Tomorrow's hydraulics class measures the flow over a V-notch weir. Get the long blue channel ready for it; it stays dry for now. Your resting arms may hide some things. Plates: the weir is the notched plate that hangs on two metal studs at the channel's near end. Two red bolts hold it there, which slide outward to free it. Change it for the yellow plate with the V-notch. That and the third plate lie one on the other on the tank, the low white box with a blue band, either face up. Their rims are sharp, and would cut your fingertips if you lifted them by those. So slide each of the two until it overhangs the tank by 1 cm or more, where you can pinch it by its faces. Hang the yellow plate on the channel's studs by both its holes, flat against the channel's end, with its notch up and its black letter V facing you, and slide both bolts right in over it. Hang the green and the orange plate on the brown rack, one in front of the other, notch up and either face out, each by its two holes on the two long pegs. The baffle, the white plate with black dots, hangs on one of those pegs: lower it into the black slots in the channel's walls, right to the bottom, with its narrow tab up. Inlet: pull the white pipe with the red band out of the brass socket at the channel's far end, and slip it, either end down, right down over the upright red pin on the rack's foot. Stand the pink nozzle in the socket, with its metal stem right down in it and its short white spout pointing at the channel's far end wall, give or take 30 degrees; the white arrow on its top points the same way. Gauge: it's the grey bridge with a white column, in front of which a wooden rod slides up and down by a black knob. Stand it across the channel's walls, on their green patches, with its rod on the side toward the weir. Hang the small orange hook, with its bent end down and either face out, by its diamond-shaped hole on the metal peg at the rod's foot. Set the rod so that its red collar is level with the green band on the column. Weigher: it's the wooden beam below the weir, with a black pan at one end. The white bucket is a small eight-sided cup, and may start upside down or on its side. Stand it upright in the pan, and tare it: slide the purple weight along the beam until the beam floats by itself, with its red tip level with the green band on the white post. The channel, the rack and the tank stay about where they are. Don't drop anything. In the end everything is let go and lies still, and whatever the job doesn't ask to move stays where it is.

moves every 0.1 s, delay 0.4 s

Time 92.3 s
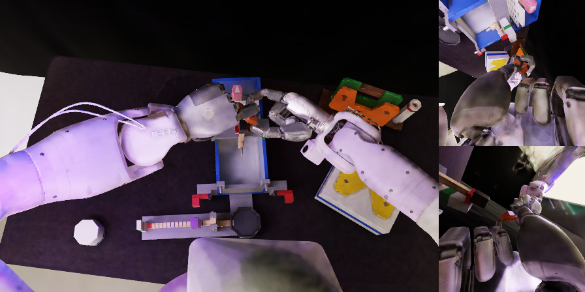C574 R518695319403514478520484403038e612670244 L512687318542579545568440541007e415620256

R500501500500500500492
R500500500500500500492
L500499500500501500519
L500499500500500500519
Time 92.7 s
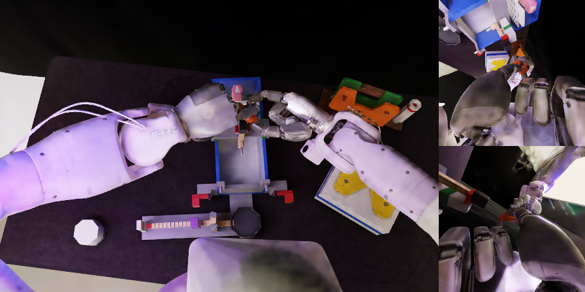C574 R518695319403513478520485403023e612670244 L512687318542579545568440541007e415620256

L500500500500500500514
hold
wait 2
L496493495
L493487491
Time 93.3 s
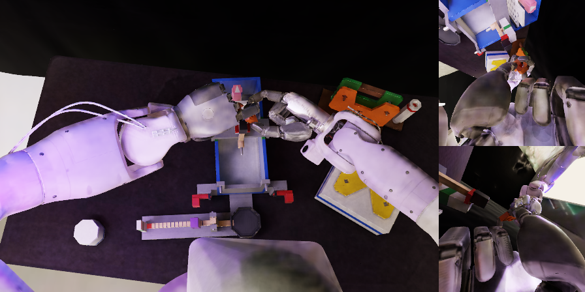C574 R518695319403513478520485403023e612670244 L512687318542579545569440541022e414620255

L491484490
L491485490
Re500509497 L475490493497495497500
Re501510496 L459495495493491494500
R491478497500508512490 L447502498490487491500
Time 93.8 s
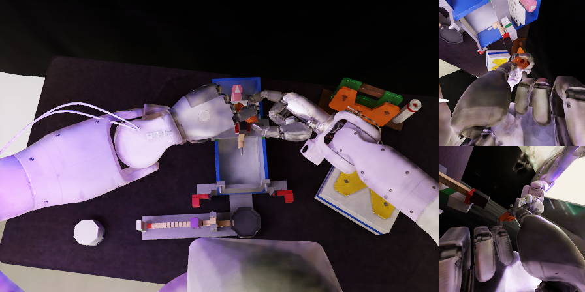C574 R518695319403514478520485403023e612670244 L510683315542579545569440541022e410619251

R482455494501517525490 L441508501488485490500
R484459489496519528490 L440510502488485490500
R489470485491518528490 L439509502488485489500
R494480482487517527490e494540482 L439509502488484489500e477546455
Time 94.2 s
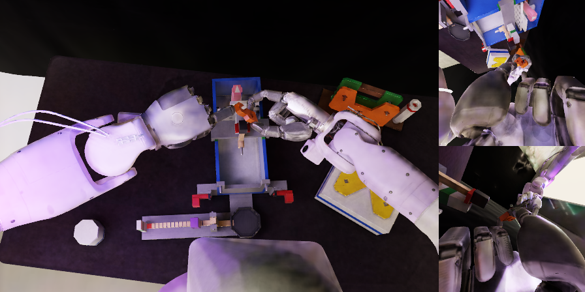C574 R516691318402506483516487402023e613674242 L494681314543580542559440554022e399623240

R496486480484516527490e488547479 L439509502488484489500e483548457
R501491481480509527490 L439510502487485489500
R502492481479502527490 L439510502487485489500
R506495484479494526490 L439509502488484489500
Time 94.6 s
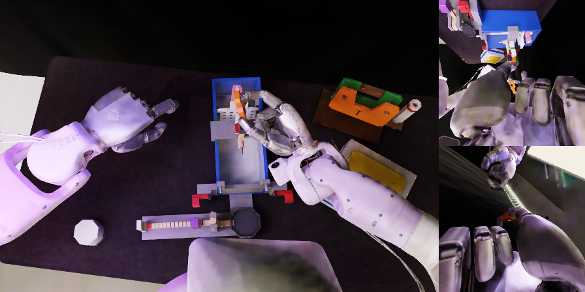C574 R511676313407465512495480402023e612685237 L469685316546581537536445576022e388638224

R508498486480487525490e498525470 L439509501488484490500
R509500488480484524490e500522468 L440510501488485490500
R509501488479483523490 L440510501488485489500e500501491
R510500488480484523490 L466505501493492494500e500495497
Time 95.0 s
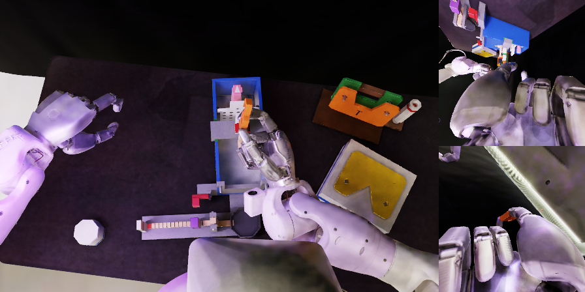C574 R512673305428438531506451413023e608699228 L442689318550580532509458590022e383653210

R510500488480484523490 L492503500498498499500
R510501488480484523490e506504477
R510500488480484523490e507502478
R510501488480483524490
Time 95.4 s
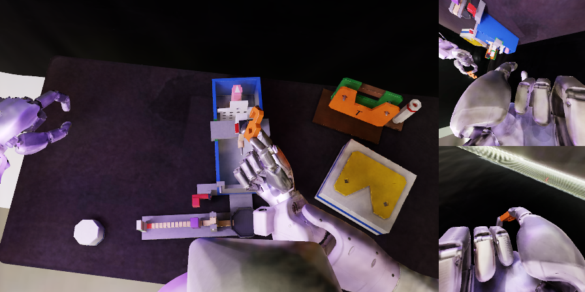C574 R516673300446424536545438436023e609705217 L420693320554579530487473595022e383658204

R510501489480484524490
R508507492477486522490
R505513495475488520490
R501523500472492516490
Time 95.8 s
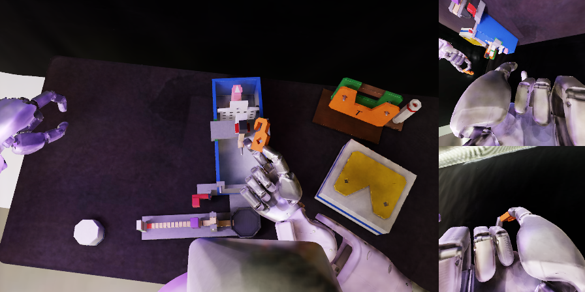C574 R519673294465419548580447470023e612705209 L420693320554579530487473595022e383657204

R498531505469494513490
R496537509467496510490
R495540510466497508490
R494541511466497508490
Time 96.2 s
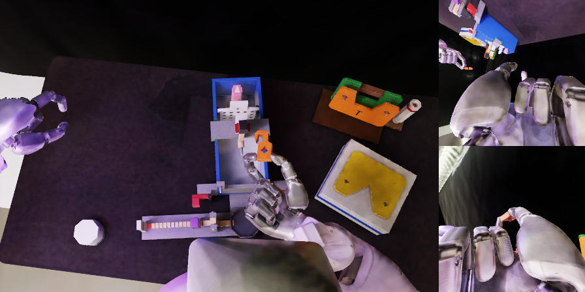C574 R521679292479433571596470500023e614704203 L420693320554579530487473595022e383657204

R493541511467497508490
R493540511467497508490
R494540511466496508490e491504516
R494540512466496508490e492501521
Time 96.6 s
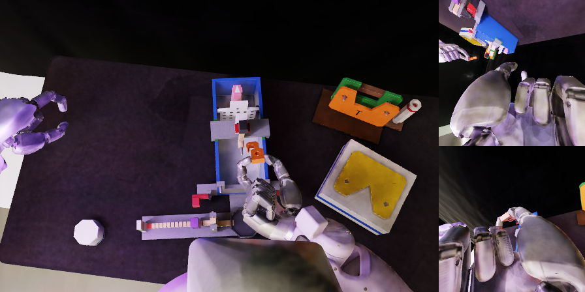C574 R520697297482473595598491516023e611707203 L420693320554579530487473595022e383657204

R494540512467497507490
R494536510474498506490
R495532510480498505490
R497524507489499503490e500494514
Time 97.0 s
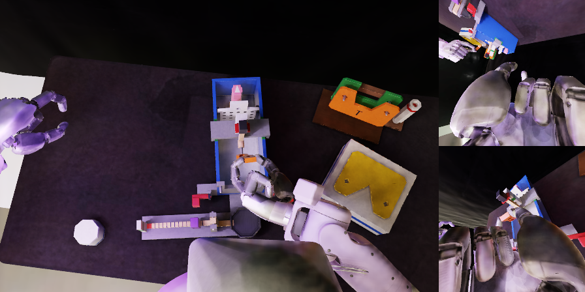C574 R517715302478519596597515520023e606710208 L420693320554579530487473595022e383657204

R499515505e505493509
R501508502
hold
hold
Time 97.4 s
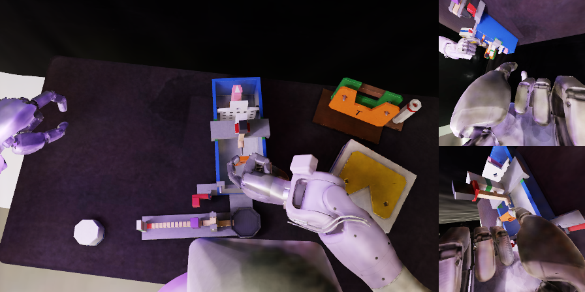C574 R515728306473544585595528516023e603711215 L420693320554579530487473595022e383657204

hold
R500500501
R500500503
R500500504
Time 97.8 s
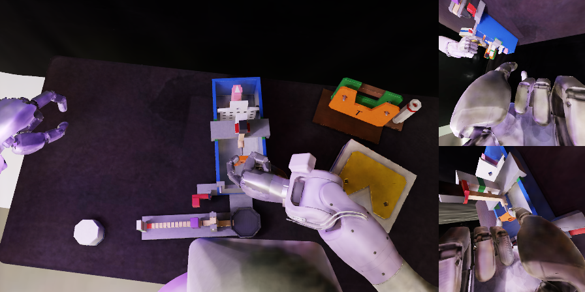C574 R516730306473545585595528515023e604710216 L420693320554579530487473595022e383657204

R499499503
R499499503
R499500503e503495506
R500500503e503494507
R501500505
R500500504
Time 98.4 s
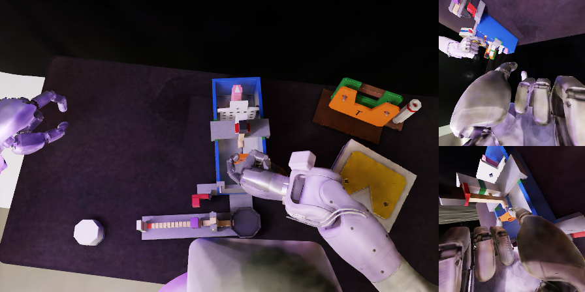C574 R516730308473545585595528515023e604709218 L420693320554579530487473595022e383657204

R499500503
R499500502
hold
hold
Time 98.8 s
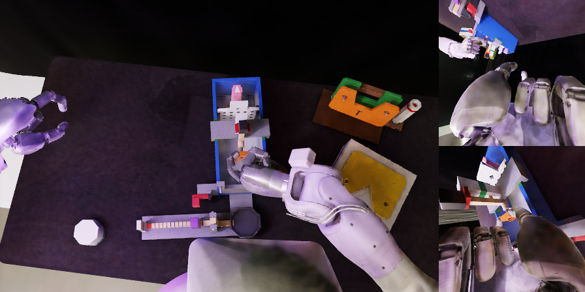C574 R516730309473545585595528515023e604708219 L420693320554579530487473595022e383657204

hold
R500500501
R500500503
R500500504
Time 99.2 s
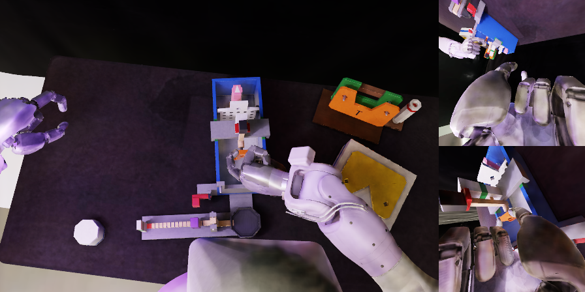C574 R516730310473545585595528515023e603708220 L420693320554579530487473595022e383657204

R499500504
R499500504
R500500504501500500490
hold
hold
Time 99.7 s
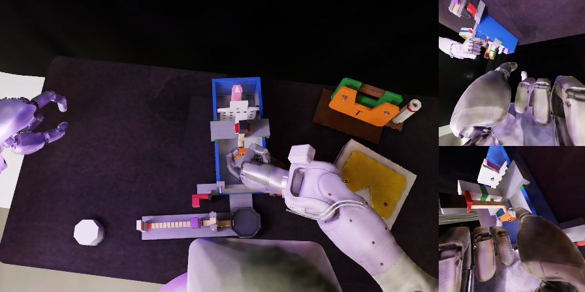C574 R516730311473545585595528515023e603708221 L420693320554579530487473595022e383657204

hold
hold
R500500500500500500516
R500500500500500500516
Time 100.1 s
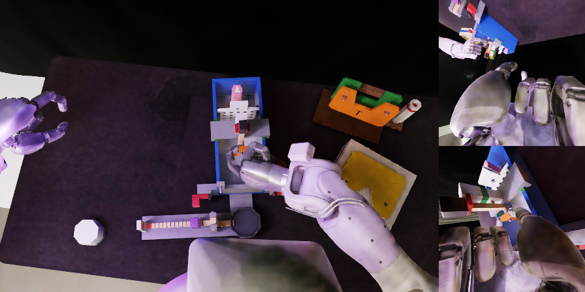C574 R516730312473544586595528516023e603708221 L420693320554579530487473595022e383657204

R500500500500500500511
hold
hold
hold
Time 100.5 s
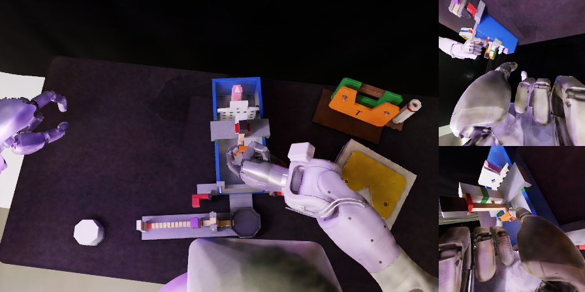C574 R516730312473544586595528516034e603708221 L420693320554579530487473595022e383657204

hold
R501496493
R503492486
R505490484500500499500
R504488484501500498500
R498473495511503492500
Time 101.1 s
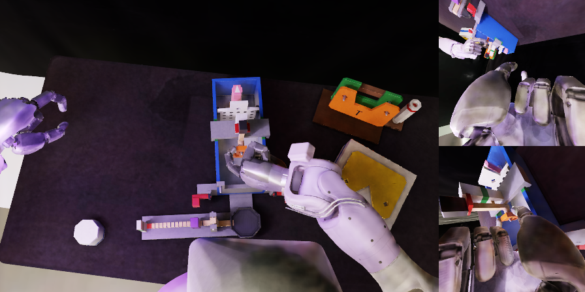C574 R515729311473544586595528516035e604708220 L420693320554579530487473595022e383657204

R493459506520505486500
R494458513522509486500e496491523
R497463518521514489500e495490525
R499480511512509494500
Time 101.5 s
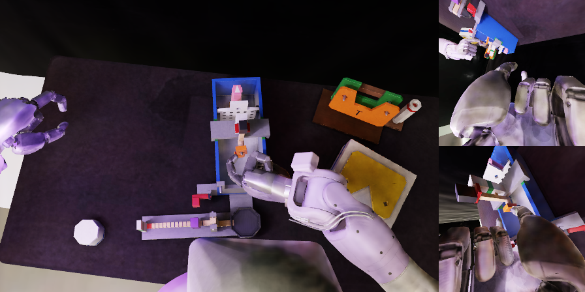C574 R516722306477539589597521516035e606706220 L420693320554579530487473595022e383657204

R499494502503502499500
hold
hold
R500501505500500500496
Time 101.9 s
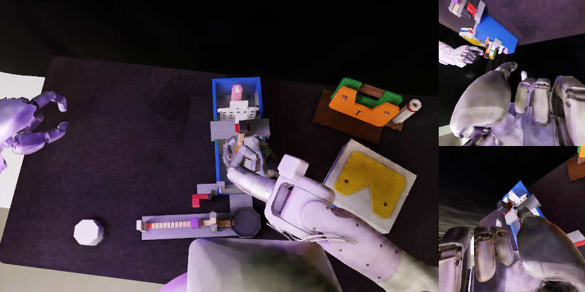C574 R514708312495517598600501505035e605704226 L420693320554579530487473595022e383657204

R499502510
R498502511e502490512
R499502511e504487513
R500502512
R499502512
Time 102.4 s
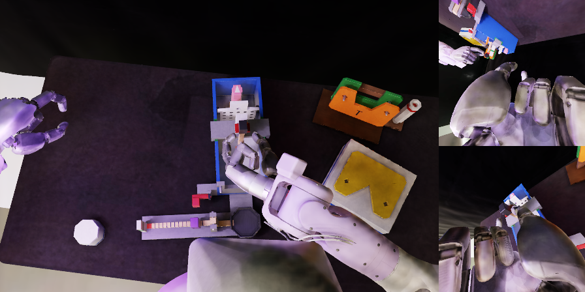C574 R515708314495517599600501505033e604703228 L420693320554579530487473595022e383657204

R499501506
Re502495503
Re503495503
hold
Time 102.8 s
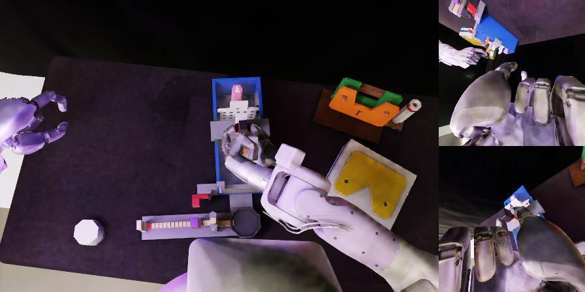C574 R514709319495517599600501505033e604700231 L420693320554579530487473595022e383657204

hold
hold
R500500500500500500478
R500500500500500500478
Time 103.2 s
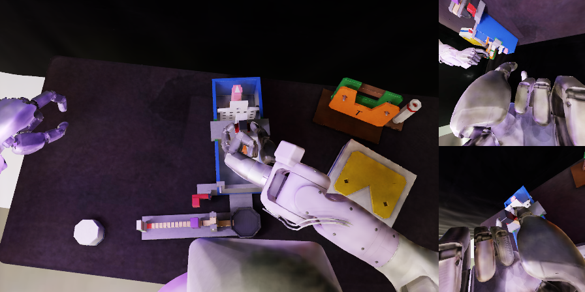C574 R514709319495516599600501505033e604699232 L420693320554579530487473595022e383657204

R500500500500500500492
Re502496503
Re502496503
hold
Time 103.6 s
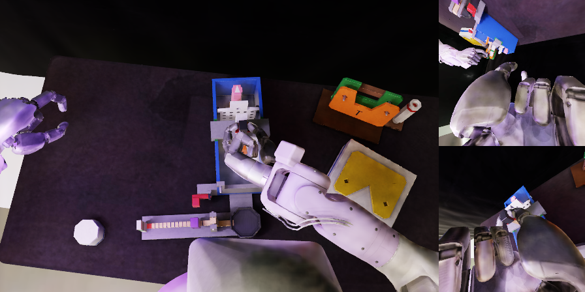C574 R514709319495517598600501505015e605699232 L420693320554579530487473595022e383657204

R500500500500500500506
hold
R500504500
R500508500
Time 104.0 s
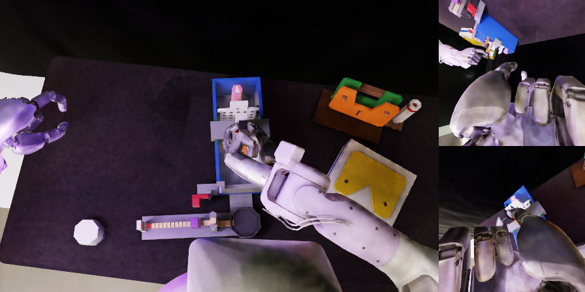C574 R514709319495517598600501505015e605698233 L420693320554579530487473595022e383657204

R500510500
R500510500
R500510500e503495503
R500510500e503494503
R500509500
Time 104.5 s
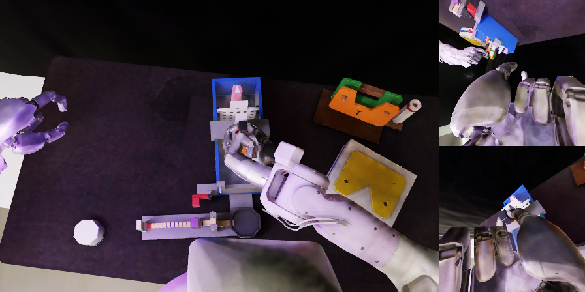C574 R514711319495516599600501505015e605698233 L420693320554579530487473595022e383657204

R500509500
R500506500
R500502500
hold
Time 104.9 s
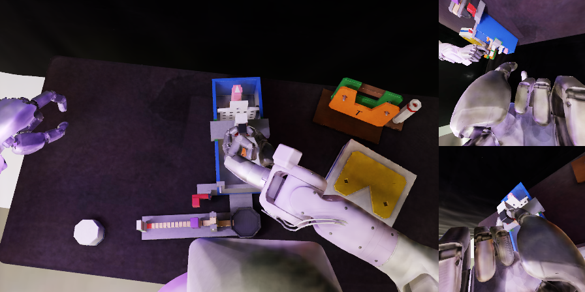C574 R514715319495517598600501505015e606698233 L420693320554579530487473595022e383657204

hold
R500500500500500500519
R500500500500500500519
R500500500500500500511
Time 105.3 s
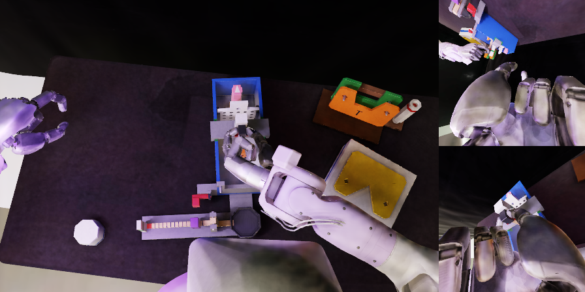C574 R514717319495517598600501505015e606698233 L420693320554579530487473595022e383657204

hold
hold
hold
R501499491
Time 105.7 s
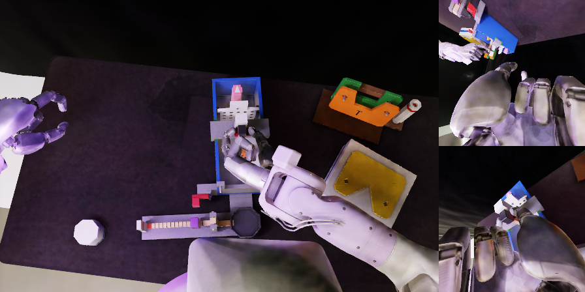C574 R514717319495517598600501505030e606698232 L420693320554579530487473595022e383657204

R502497482
R508496479506497495500
R513494479512494490500
R517494484518490485500
R521493489523488482500
R523493491525488481500
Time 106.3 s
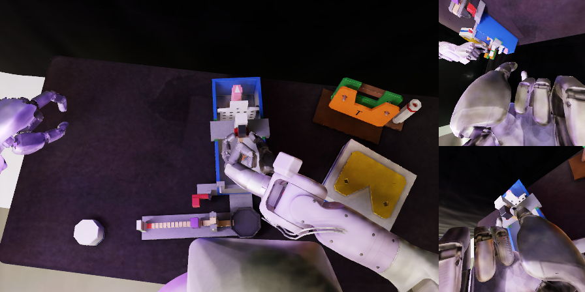C574 R515715313494513599600497507030e609697229 L420693320554579530487473595022e383657204

R522494491525487481500e523475485
R522494491524487480500
R523493492524488480500
R524493494524489480500
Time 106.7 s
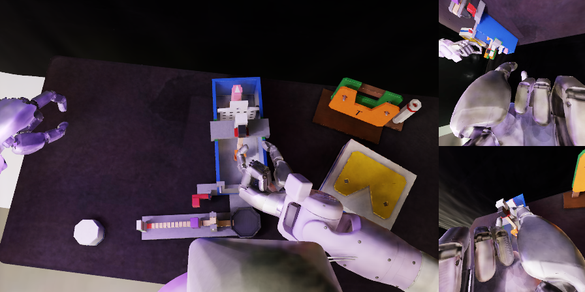C574 R523712307477485596593468517030e618689223 L420693320554579530487473595022e383657204

R525494495524489479500
R526494498524489478500
R527493501523490478500
R527493502523491477500
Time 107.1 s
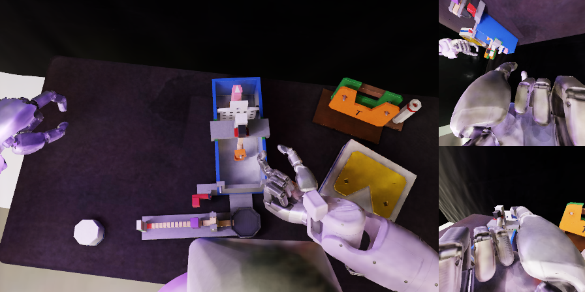C574 R532709304452464580574435515030e626680215 L420693320554579530487473595022e383657204

R528494503523492477500
R528494503523491477500
R528493503523491477500
R528493503523491478500
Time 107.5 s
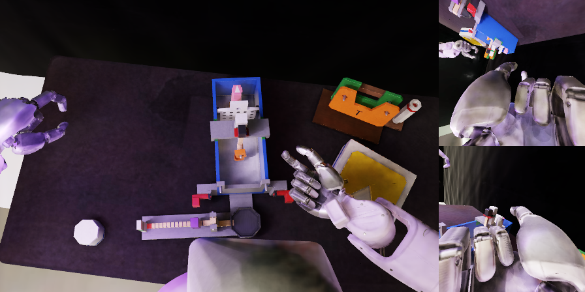C574 R543706303428462557545411497030e630673209 L420693320554579530487473595022e383657204

R528493503523491478500
R527493503523492477500
R527493503523492477500
R528492503523491477500
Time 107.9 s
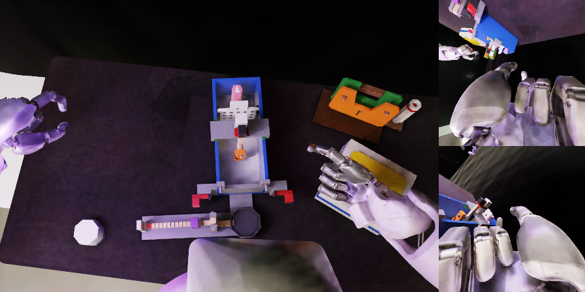C574 R555703304409476535513406469030e632668204 L420693320554579530487473595022e383657204

R528492503522491477500
R528493504522492476500
R528494504522493475500
R528494504521494475500
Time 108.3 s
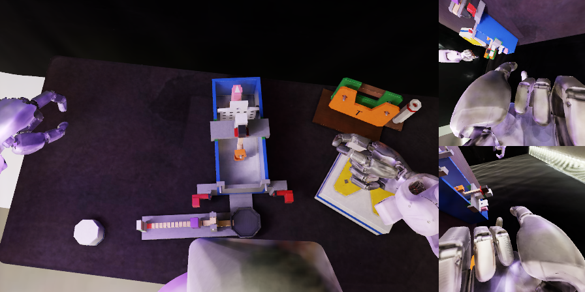C574 R567700304402502518487421440030e633664200 L420693320554579530487473595022e383657204

R529494504521494474500
R529494504521494474500
R528494504521494475500
R528494504521494475500
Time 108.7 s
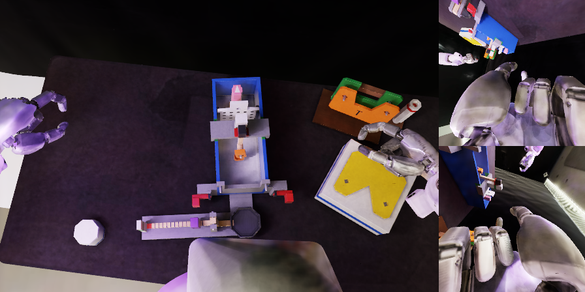C574 R579698306407535513471453417030e633662198 L420693320554579530487473595022e383657204

R529494504521493474500
R529494505521494474500
R528494505521494474500
R516496502511496486500
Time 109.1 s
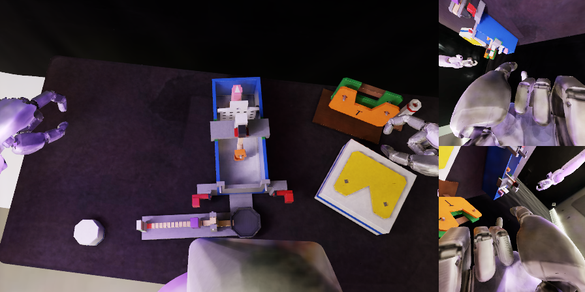C574 R591696307427565520468493405030e634660194 L420693320554579530487473595022e383657204

R504498500502499497500
hold
hold
hold
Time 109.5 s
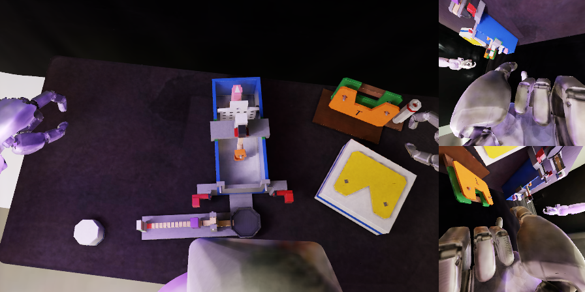C574 R601694308449580533479525406030e634659192 L420693320554579530487473595022e383657204

hold
R498523497511501493529
R495546495521501486529
R494554492523501485515
R494553492524501485500
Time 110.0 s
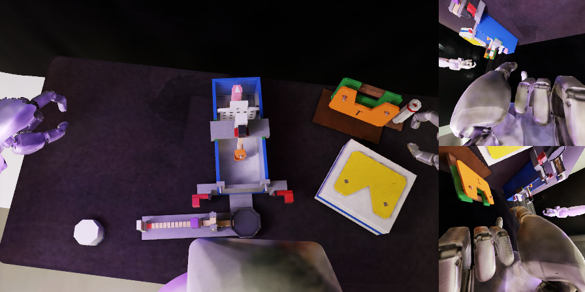C574 R601694308449580532479525405030e634659191 L420693320554579530487473595022e383657204

R493552492522501485500
R493550493521501486500
R495535496512500493500
R496522497503499499500
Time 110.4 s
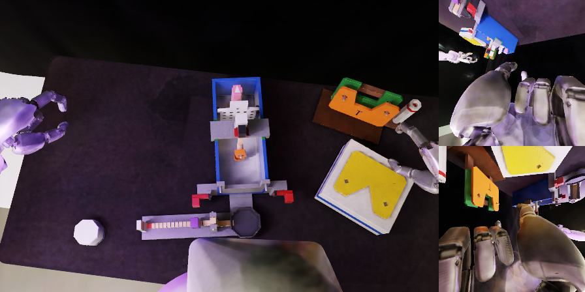C574 R599714306470574560488559421058e633661192 L420693320554579530487473595022e383657204

R499515499
R499513500
R499507500
hold
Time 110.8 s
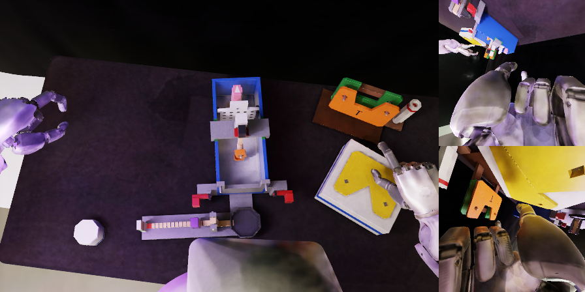C574 R598730304479565573497574433058e633666197 L420693320554579530487473595022e383657204

hold
hold
R500501500
R500502500
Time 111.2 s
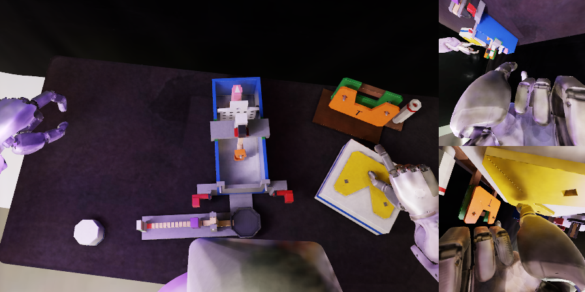C574 R598733304479565573497574433058e633668199 L420693320554579530487473595022e383657204

R500503500
R500503500
R500503500
R500503499
R500503499
R500500500
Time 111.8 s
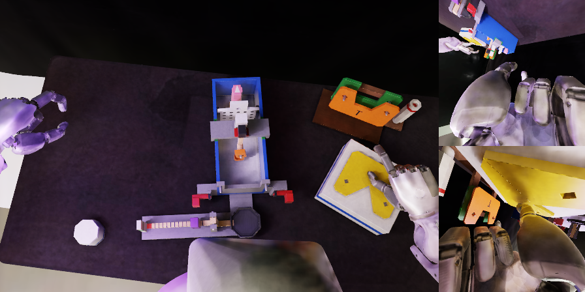C574 R598734304479565573497574433058e632668200 L420693320554579530487473595022e383657204

hold
R500500500
hold
hold
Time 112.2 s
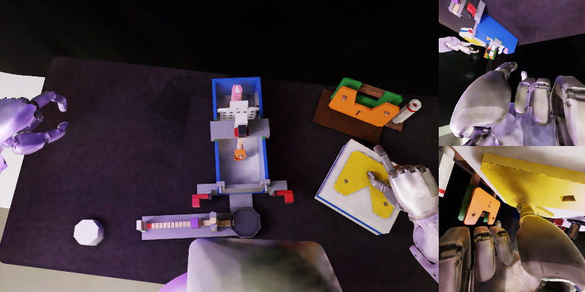C574 R598734304479565573496574433058e632668200 L420693320554579530487473595022e383657204

R501501500
R501502500
R505502497
R510502493
R512502492
R512502492
